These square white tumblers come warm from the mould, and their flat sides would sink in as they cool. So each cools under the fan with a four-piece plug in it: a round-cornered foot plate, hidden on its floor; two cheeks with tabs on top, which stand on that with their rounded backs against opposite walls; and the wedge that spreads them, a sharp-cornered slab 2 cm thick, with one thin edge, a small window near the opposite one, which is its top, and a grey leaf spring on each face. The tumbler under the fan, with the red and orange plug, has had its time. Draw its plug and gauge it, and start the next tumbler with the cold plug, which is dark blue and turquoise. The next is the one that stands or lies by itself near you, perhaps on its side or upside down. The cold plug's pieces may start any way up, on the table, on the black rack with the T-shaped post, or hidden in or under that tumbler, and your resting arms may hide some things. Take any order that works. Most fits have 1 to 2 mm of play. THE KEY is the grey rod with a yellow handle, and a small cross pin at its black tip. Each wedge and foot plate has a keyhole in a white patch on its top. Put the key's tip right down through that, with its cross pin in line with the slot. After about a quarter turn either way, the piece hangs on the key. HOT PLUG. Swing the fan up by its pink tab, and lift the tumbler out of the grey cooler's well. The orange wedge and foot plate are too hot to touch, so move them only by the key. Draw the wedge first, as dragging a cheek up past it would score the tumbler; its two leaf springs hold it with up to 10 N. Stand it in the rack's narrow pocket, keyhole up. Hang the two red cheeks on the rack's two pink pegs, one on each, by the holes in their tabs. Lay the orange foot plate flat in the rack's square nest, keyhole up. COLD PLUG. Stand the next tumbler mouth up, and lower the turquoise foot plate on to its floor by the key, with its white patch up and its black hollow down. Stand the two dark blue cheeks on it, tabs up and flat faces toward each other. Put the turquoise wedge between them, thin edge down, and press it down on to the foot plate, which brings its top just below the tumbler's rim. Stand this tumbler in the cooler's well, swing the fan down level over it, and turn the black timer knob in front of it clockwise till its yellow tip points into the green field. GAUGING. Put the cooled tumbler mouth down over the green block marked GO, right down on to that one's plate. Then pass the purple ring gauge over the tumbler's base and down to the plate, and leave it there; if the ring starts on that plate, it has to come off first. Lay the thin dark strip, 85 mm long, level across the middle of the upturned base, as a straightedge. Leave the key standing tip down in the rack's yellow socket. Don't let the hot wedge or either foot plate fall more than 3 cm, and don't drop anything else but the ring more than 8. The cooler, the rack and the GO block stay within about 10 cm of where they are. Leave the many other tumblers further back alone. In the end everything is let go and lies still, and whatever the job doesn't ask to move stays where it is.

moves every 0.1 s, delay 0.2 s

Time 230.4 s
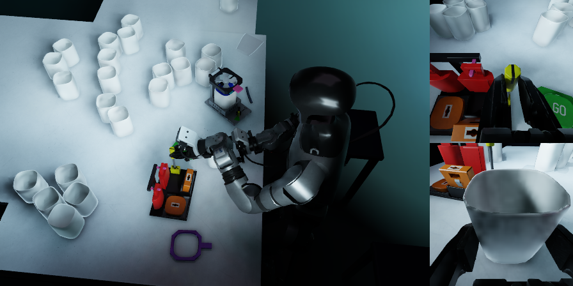C556 R512764414405530487487500599071e597736438 L474744401413548512514500599016e533735357

hold
hold
hold
hold
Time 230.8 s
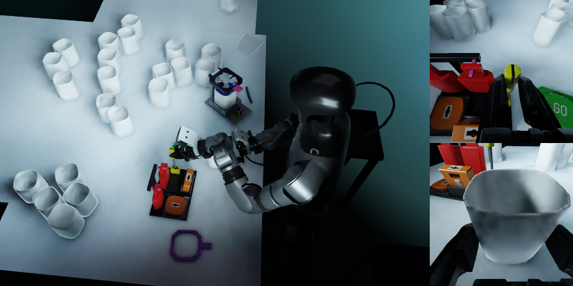C556 R512764414405530487487500599071e597736438 L474744401413548512514501599016e534735357

L501500499
L501499498499499498490
L502500498
L502501498
L501501499
L501502499
L500504499
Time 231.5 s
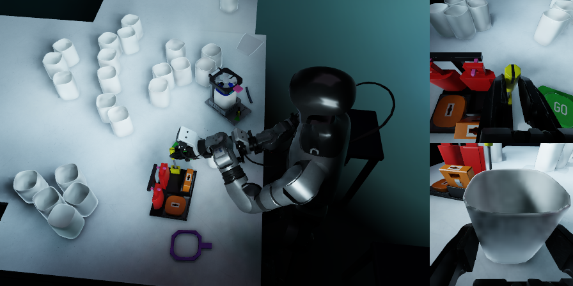C556 R512764414405530487487500599071e597736438 L475744400414549511514501599016e534735357

L500505500
L501507500
L501508500
L501509500
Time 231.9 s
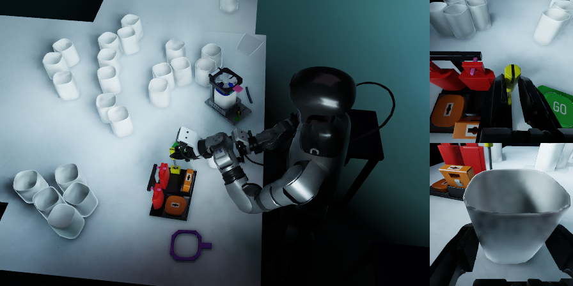C556 R512764414405530487487500599071e597736438 L475744400414549512514500599016e534735357

L501510500
L501511500
L501509500
L501509500
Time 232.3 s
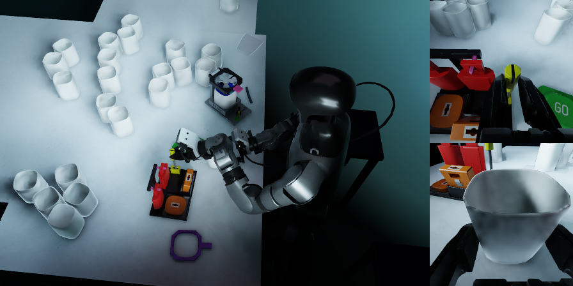C556 R512764414405530487487500599071e597736438 L475746400414549511513500599016e534736356

L501509500
L501510500
L501509500
L501506500
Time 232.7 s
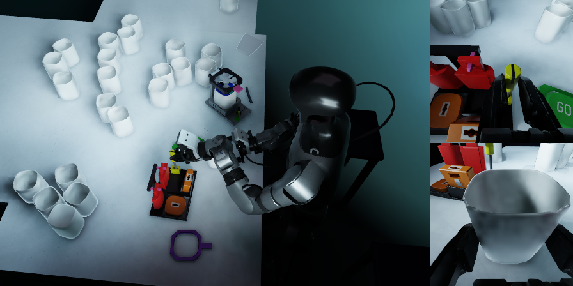C556 R512764414405530487487500599071e597736438 L474748400414549511513500599016e535736356

L501505500
L501504500
L501503500
L501503500
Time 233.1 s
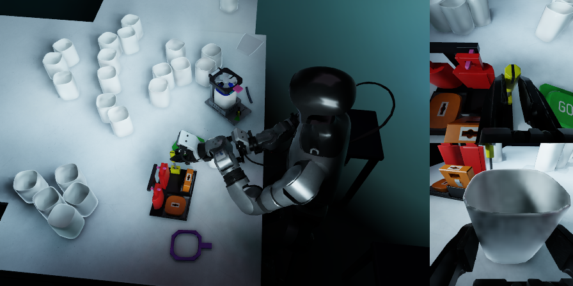C556 R512764414405530487487500599071e597736438 L474749400414549511513500599016e535736356

L501503500
L501502500
L501502500
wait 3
L501501500500500500514
L500501500500500500514
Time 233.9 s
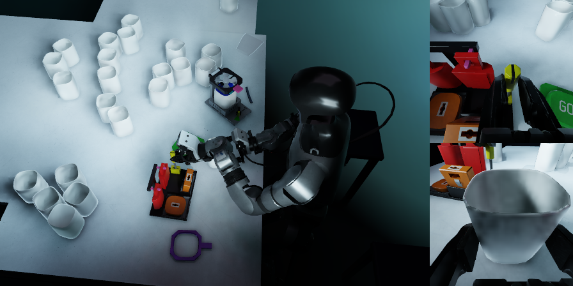C556 R512764414405530487487500599071e597736438 L475749400414549511513501599016e535736356

L500499500501500500511
L498497500
L499497500
L499497500
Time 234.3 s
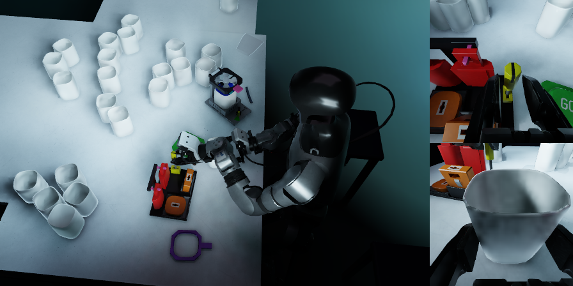C556 R512764414405530487487500599071e597736438 L475750400414550512514501599028e535737356

L499497500
L499498500
hold
L504494499
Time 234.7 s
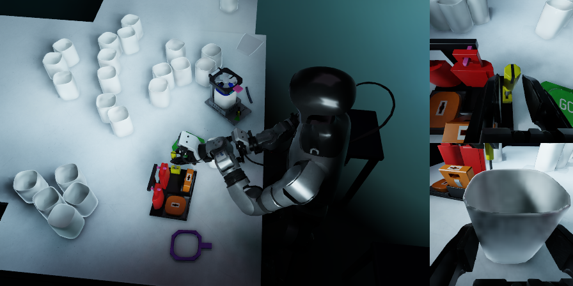C556 R512764414405530487487500599071e597736438 L475750400414550512514500599028e535737356

L508489499
L515483498
L519482497
R500492500 L521485483502509505500
R500484500 L520489468504517510500
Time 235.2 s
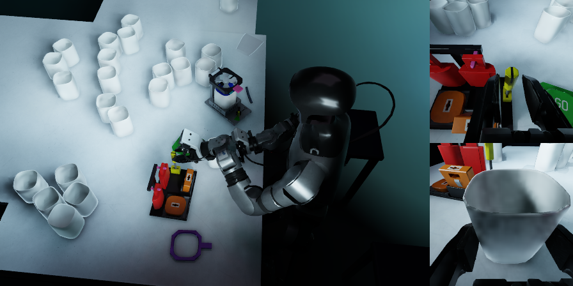C556 R512764414405530487487500599071e597736438 L477745400413548512513500599028e536737353

R498474497491497500490 L526497455506529515540
R496468495482494499490 L535499459510538516540
R495471492472489498490 L549500468509541519538
R495475490466486497490 L557494481509542523519
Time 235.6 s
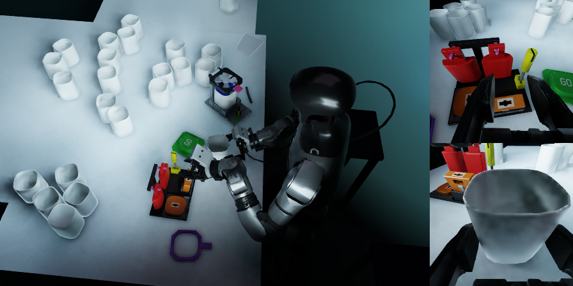C556 R512760414406531484485504599071e597735440 L486746386415541532535500594051e544737334

R494483491463486497490 L559492508505541526507
R493489493462486497490 L558496526501541527500
R493491494462486497490 L547508541501533522500
R493489494462486497490 L537521542502524514500
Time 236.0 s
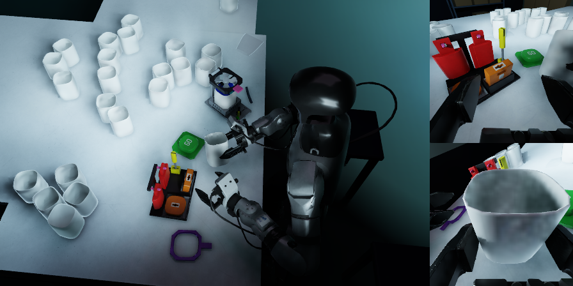C556 R511754409413525458470541586071e595733443 L504747381433519572574507567079e563728312

R494488496467488496490 L521519528501513507500
R495488497471490496490 L514516510499506501500
R497491500482495498490 L507510499498502498500
R498493502490499500490 L504506498
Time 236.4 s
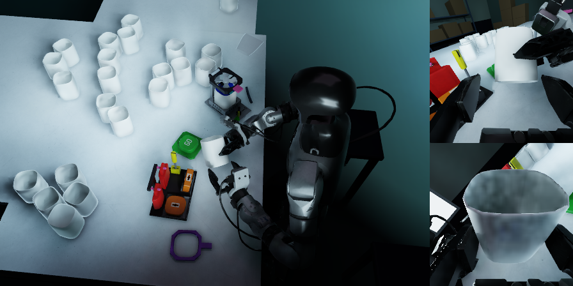C556 R510752406423507437460573556071e590734443 L514750393452505587586520547079e563733317

R498494504497501501490 L504506498
R497494503 L503506498
R497495503 L502505498
R497495503 L501503499
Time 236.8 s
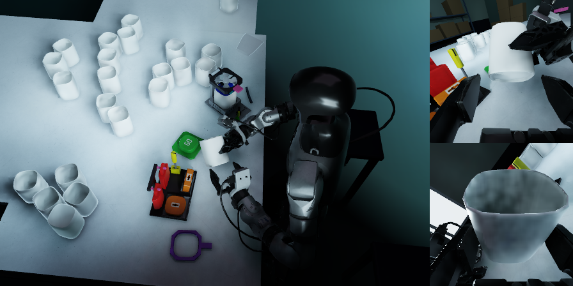C556 R509751405425501434460579547071e588734443 L515751393453506588587520545079e563733317

R498496502 L501502499
R498497501
R499497501
R499498501
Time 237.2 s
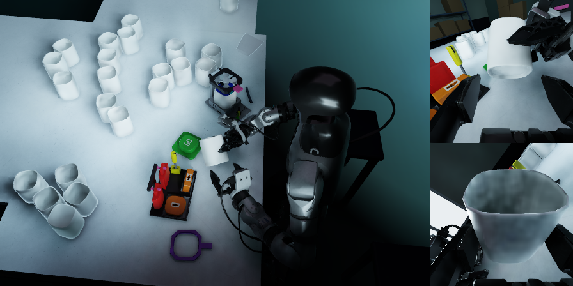C556 R509750406424500435461579546071e588734443 L515752393453507588587520545079e563733317

hold
hold
hold
hold
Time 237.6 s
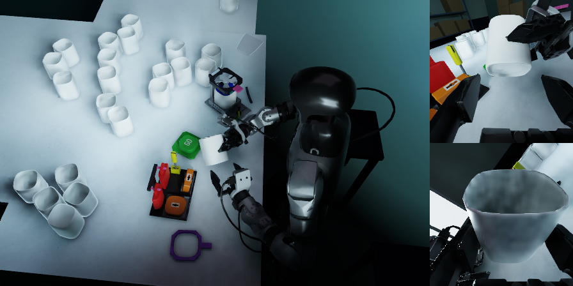C556 R509750406424500435460579546071e588734443 L515752393453507588587520545079e563733317

L494502511
L487504521502499500500
L482505529
L483506530
L487506524
L491505518
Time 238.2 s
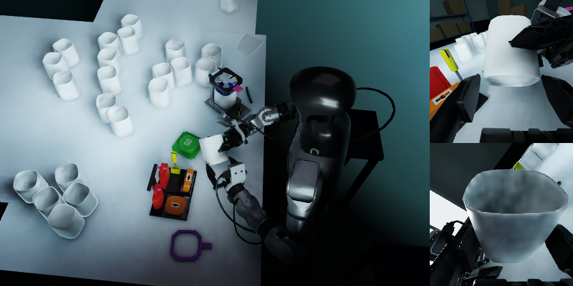C556 R509750406424500435460579546071e588734443 L511752401452504588587518546079e559737322

L495503509499500499480
L497500504500500500480
L499499502500500500487
L499499502500500500487
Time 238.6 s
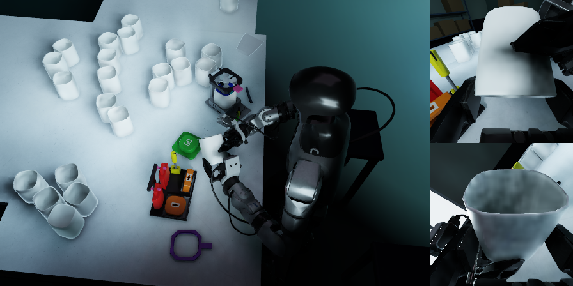C556 R509750406424500435460579546071e588734443 L508753406452506588587518546073e556740327

L499499502500500500487
L499499502
hold
hold
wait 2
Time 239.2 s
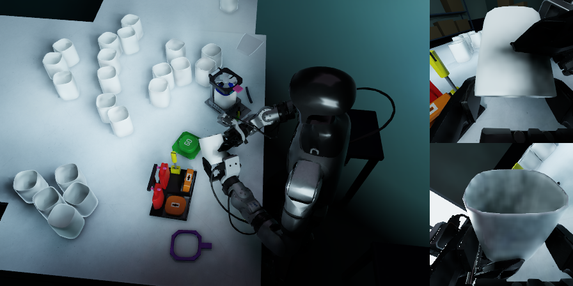C556 R509750406424500435460579547071e588734443 L508753406452506588587518546073e556740327

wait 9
R501500499499499500514
R501500499499499500509
R501500499499499500507
hold
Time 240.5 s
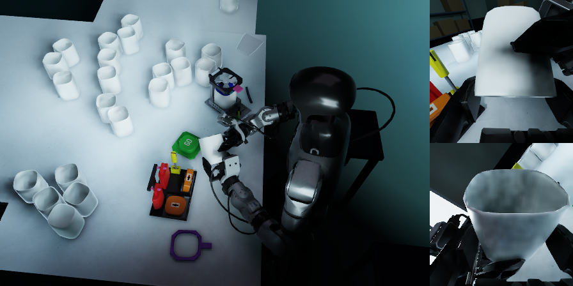C556 R509750406424500435460579546075e588734443 L508753406452507588587518546073e556740328

hold
hold
R499500502
hold
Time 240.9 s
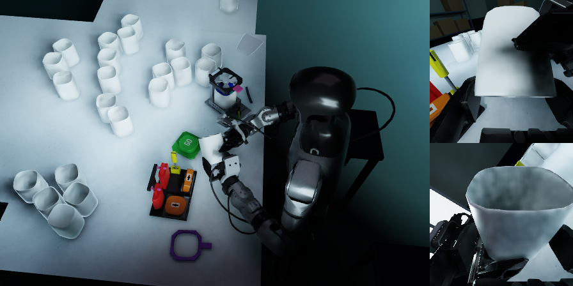C556 R509749406425499434459580545079e588734443 L508753406452506588587518546073e556740328

R503501505
R508501508
R516501515
R521498520
R521497521
R520496519
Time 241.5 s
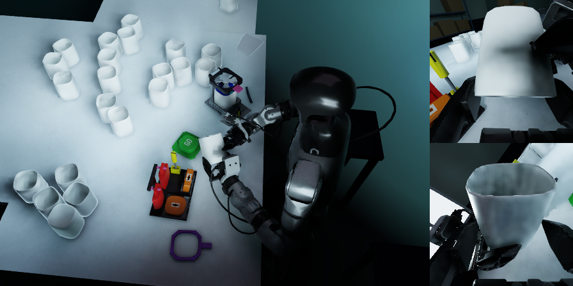C556 R513751409425500434461580546079e591732444 L508753406452506588587518546073e556740328

R521498524506505502500 L490500505493504507490
R523499531512510503500 L481499511486509514490
R516499532522517504500 L473500516476513521490
R508500531529522505500 L472503516471515524490
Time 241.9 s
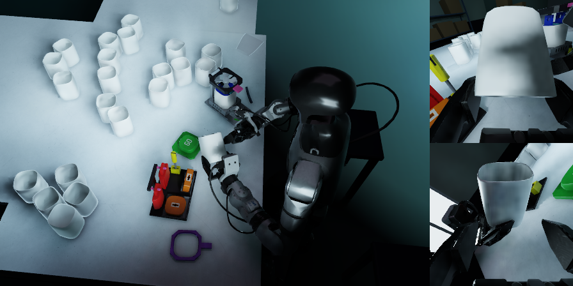C556 R521751417423502437462579549079e599729447 L506752408455506589587524543073e553739328

R505498528529521506500 L472503515468516526490
R506497527527518505500 L473503514468516527490
R504497518518511503500 L475501512468515527490
R502497509509505502500 L475500511469515528490
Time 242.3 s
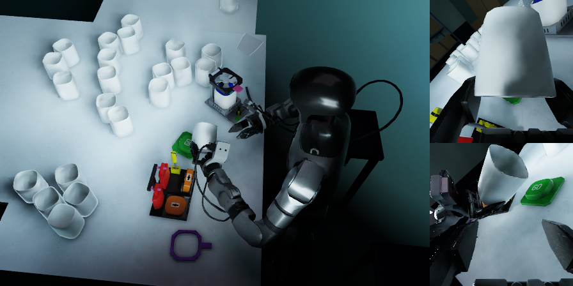C556 R525753427410515459475560576079e609725446 L498750415469523592580559512073e537734333

R500499504504501501500 L476498509469515528490
R502501502 L476497508469515528490
R502501502 L477494507469515529490
R502501502 L478493507469515529490
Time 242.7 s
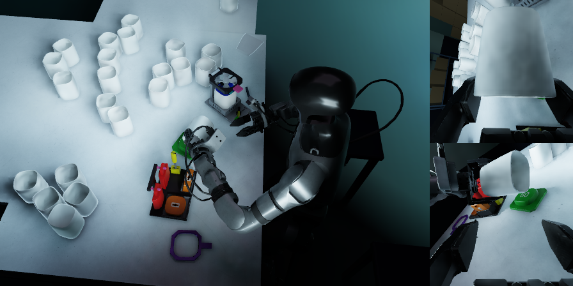C556 R526752429407517466479551583079e612724445 L492748421477546586553580471073e525725340

R501501501 L480492508470516529490
L481492507470515529490
L481492505470515529490
L482492505470515529490
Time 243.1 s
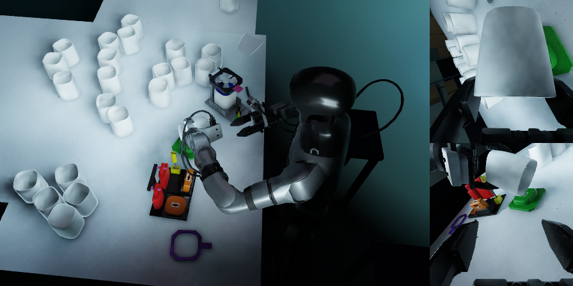C556 R526752430407518467479550584079e612724445 L487746426474569568508572431073e518713351

L484494504471515529490
L486496503471514530490
L487498501473513529490
L489499502474513528490
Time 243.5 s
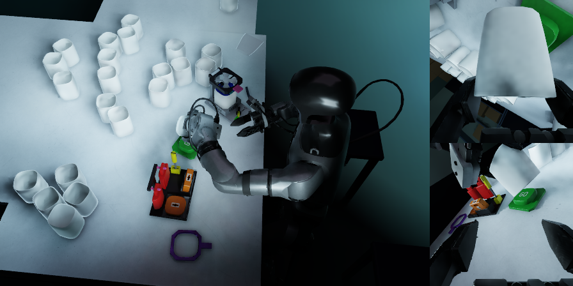C556 R526752430407518467479549584079e612724445 L486746429464578551474544414073e516705360

L491499500481509522490
L492497499486506517490
L491498498494501510490
L492500501499499506490
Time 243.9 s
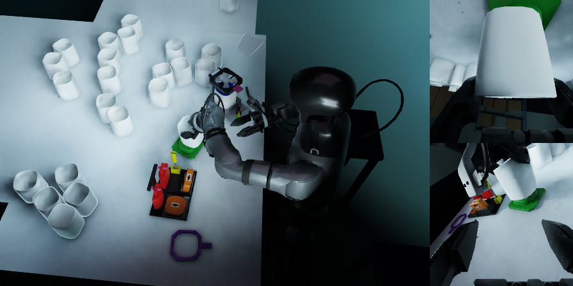C556 R526752430407518467479549584079e612724445 L486749430450579536450508414073e518702368

L490497501502497504490
L490494502503497503490
L490490502503497503490
L490490502503497502490
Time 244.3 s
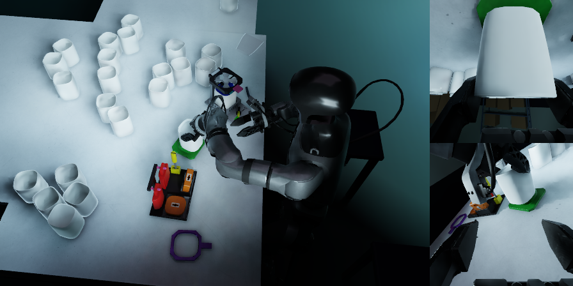C556 R526752430407518467479549584079e612724445 L487752429447578533448501415073e519702369

L491490502503497502490
L491491501502497502490
L493491502502498502490
L495492502
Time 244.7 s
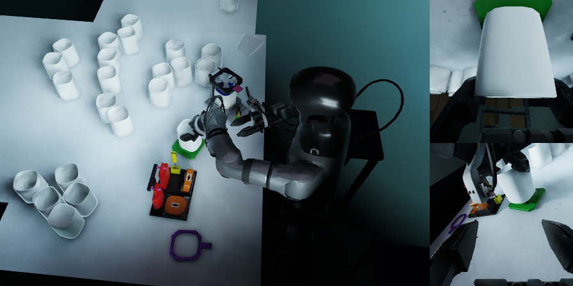C556 R526752430407518467479549584079e612724445 L486752429446577533449501414073e519702370

L497495502
L499498501
hold
hold
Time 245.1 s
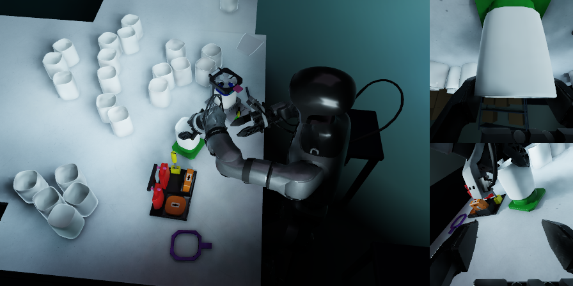C556 R526752430407518467479549584079e612724445 L484750430445576534450502413073e519702370

hold
L499500500
L498501500
L499504500
L500506500
L500510499
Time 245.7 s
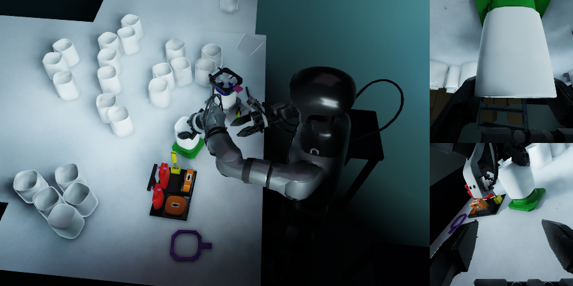C556 R526752430407518467479549584079e612724445 L484750430444576534450502413073e519702370

L500513499
L500515498
L500516498
L500515498
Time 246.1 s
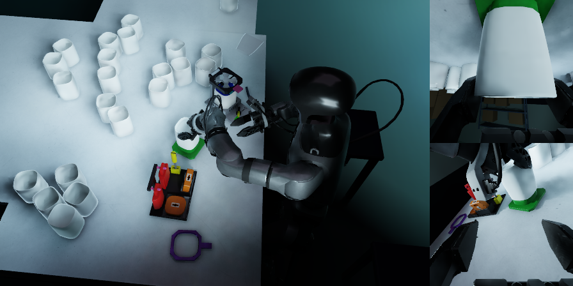C556 R526752430407518467479549584079e612724445 L484752430444576534450502414073e519703371

L501514499
L501510499
L501506499
L501504499
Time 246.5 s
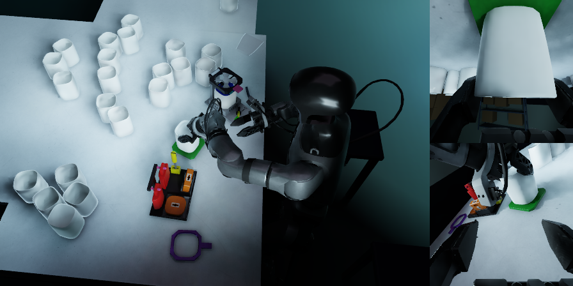C556 R526752430407518467479549584079e612724445 L484755430444576534450502413073e520705371

L501504499
L501504499
L501504499
L501503499
L501503499
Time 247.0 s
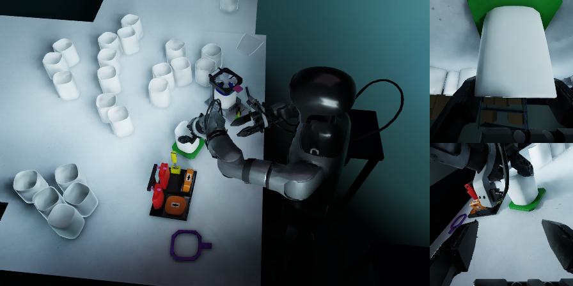C556 R526752430407518467479549584079e612724445 L483756430444576534450502413073e520705371

L501503499
L501503499
R512503508500508495500 L501503499500500500514
R524506515501516490500 L501503499500500500508
R528505522501523487460 L501502499500500500506
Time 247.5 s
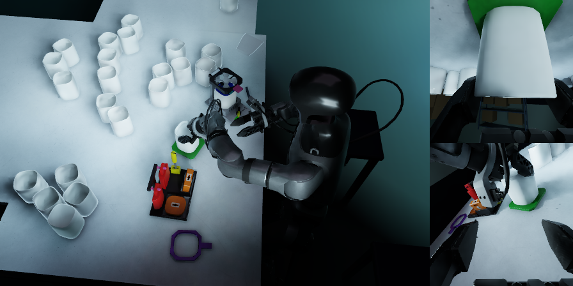C556 R527752430407519468480549585079e613723445 L483756430444575534450502413073e520705371

R524503524501525487460 L498497500
R520502526501526486464 L500492499
R519504527501526485484 L502487498
R517504527501525484494 L507479496
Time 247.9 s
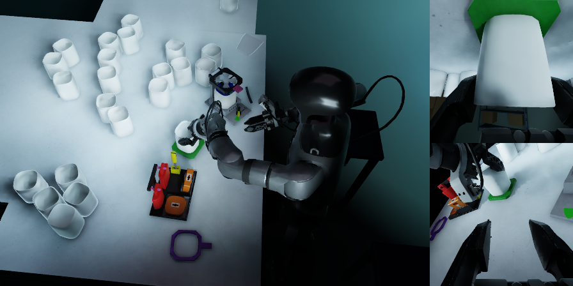C556 R538756439407537497516548586036e622718442 L484757429444576534450502413079e520705370

R518505526501525483500 L512473496
R516505526501525483500 L513472496
R515506526500526483500 L514474498
R514507528500526483500 L510481493505495490500
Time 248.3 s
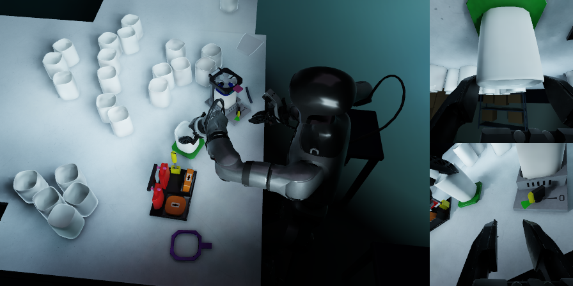C556 R543757447417552522546541579031e624716441 L485751427443575533450501413079e518703367

R512507528500526483500 L506487487509490481500
R510509531500526482500 L506492477516484474460
R508511532500526482500 L510495471521480470460
R506517538500527481500 L515492471527477471470
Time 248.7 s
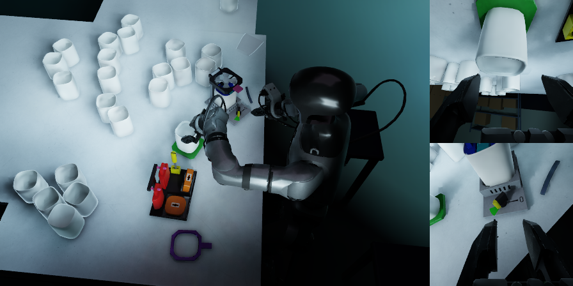C556 R546758458439565546575528560031e620719443 L487745423450580533458511410073e516701361

R505521541500527480500 L518487477531477474489
R501523541499524481500 L518486481534478478500
R499525540499521483500 L518487484537478481500
R501519526499513488500 L515491487538478483500
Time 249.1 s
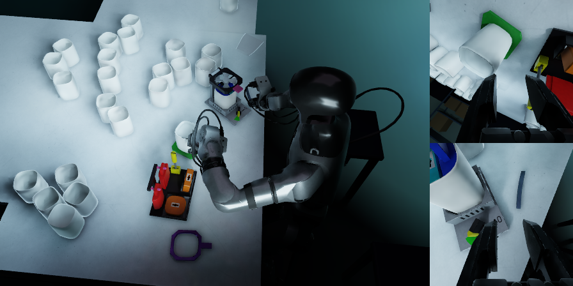C556 R546761471469573561594512533031e607726446 L491746410467583544495545411037e517706343

R504512512499507493500 L511494487539478485500
R505506502500502497500 L506497486539478486500
R503504500 L503499483539478486500
R502503500 L501499480538478485500
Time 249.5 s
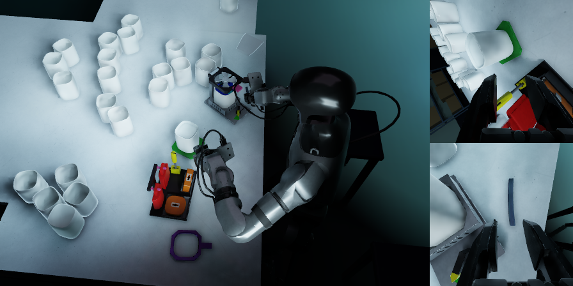C556 R545766479486575564598502519031e598728448 L496749401468564569535576445037e526714325

R502503500 L500499477537478484500
R501502500 L500499472536477482500
R501502500 L499500468534475481500e525497482
R501503500 L501500463532473480500e523494483
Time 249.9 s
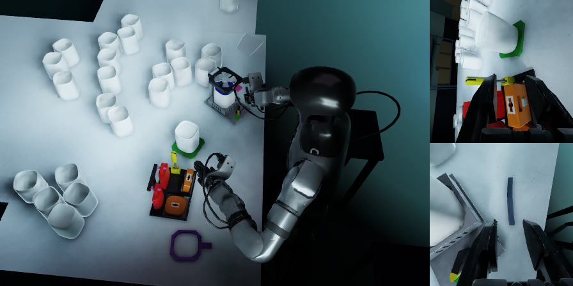C556 R545766479486576564598502519031e598728448 L497753392458541581561579492037e538717315

R501502500 L504503460530472478500
R501502500 L509509456528470477500
L507508454526468479500
L509510452523466480500
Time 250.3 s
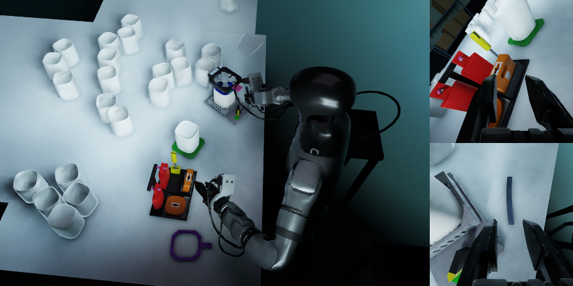C556 R545766479486576564598502519031e598728448 L498756379442528576573559534037e546717310

L511512452521465480500
R498498501 L513513451518463481500
R499499501 L514513451517462481500
R499499500 L514512451514461481500
